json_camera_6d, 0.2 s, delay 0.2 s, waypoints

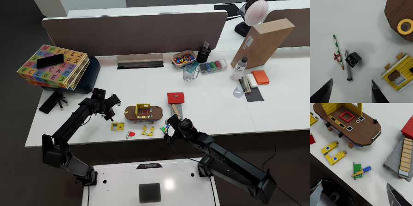R 89 137 912, -47 -13 87, 76 -56 33, 88. L -275 41 995, 6 12 99, 60 79 -14, 50. Camera 981, -1 -50 -87
{"right": {"position": [0.089, 0.137, 0.912], "rotation": [-0.447, -0.818, -0.362, 0.760, -0.560, 0.328], "gripper": 0.088}, "left": {"position": [-0.275, 0.041, 0.995], "rotation": [0.797, -0.604, 0.024, 0.601, 0.787, -0.136], "gripper": 0.050}}

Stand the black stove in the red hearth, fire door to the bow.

{"right": {"position": [0.089, 0.137, 0.913], "rotation": [-0.442, -0.820, -0.364, 0.765, -0.557, 0.325], "gripper": 0.088}, "left": {"position": [-0.279, 0.039, 1.017], "rotation": [0.952, -0.287, 0.109, 0.307, 0.905, -0.294], "gripper": 0.040}}
